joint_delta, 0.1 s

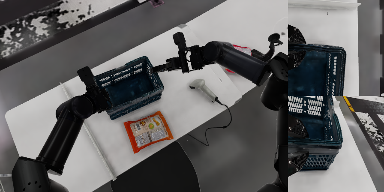R joints -60 -53 74 -64 -116 41 2, 572 -267 158, 46 52 -72, -5 -80 -60, 27. L joints -79 16 -93 -59 127 35 48, 596 26 163, 38 -7 -92, -10 -99 3, 12. Camera 225 17 1068, 27 -17 -95, -54 -84 0

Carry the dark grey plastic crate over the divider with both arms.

R504510504516506494508473 L506493497514496497488488
